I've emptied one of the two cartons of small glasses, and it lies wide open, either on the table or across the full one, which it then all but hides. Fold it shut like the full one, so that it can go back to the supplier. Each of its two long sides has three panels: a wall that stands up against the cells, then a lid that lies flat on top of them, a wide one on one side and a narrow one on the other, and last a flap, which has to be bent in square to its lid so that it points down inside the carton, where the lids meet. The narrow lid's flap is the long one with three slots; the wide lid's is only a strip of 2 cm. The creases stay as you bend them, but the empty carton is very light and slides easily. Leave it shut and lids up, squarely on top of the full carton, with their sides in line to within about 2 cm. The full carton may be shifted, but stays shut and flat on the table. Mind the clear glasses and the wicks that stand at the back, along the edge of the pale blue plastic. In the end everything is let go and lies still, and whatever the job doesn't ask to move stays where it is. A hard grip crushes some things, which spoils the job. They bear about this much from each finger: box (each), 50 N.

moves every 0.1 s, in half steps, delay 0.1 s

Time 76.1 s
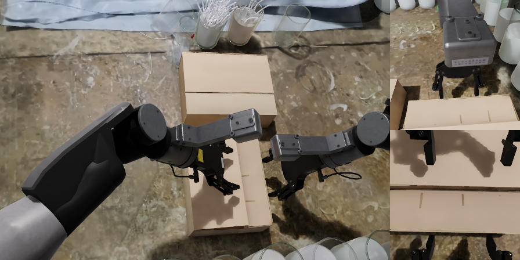C563 R576700321454589495489500599070e661609274 L554687320574567507509501400070e456629251

L504528498
L498532499
L494530498
L495524496e506516492
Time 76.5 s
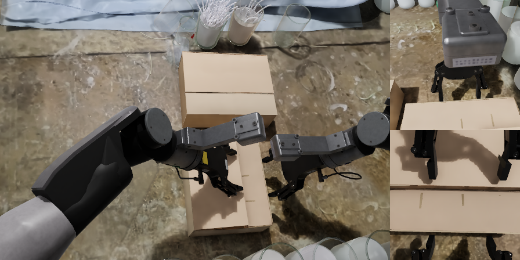C563 R576700321454589495489500599070e661609274 L556690320574567507509500400070e458631252

L494520498e503514492
L494514498
L493510500
L493508500
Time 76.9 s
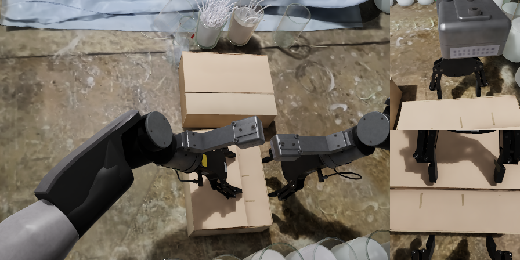C563 R576700321454589495489500599070e661609274 L557693320574567507509500400070e459633251

L488496499
L486484499
L483476500
L486484502
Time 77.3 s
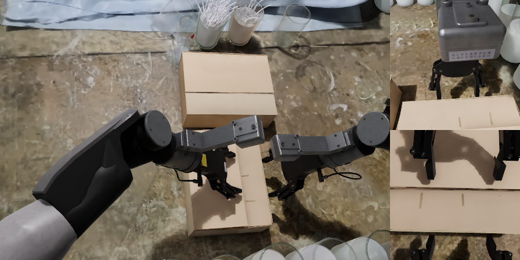C563 R576700321454589495489500599070e661609274 L556691319574567507509500400070e458632251

R500500500500500497500 L476494499504498505500
R502500501 L467500497504498511500
R500498500498500496500 L460500500506498512500
R498500499496500495500 L461500498506498512500
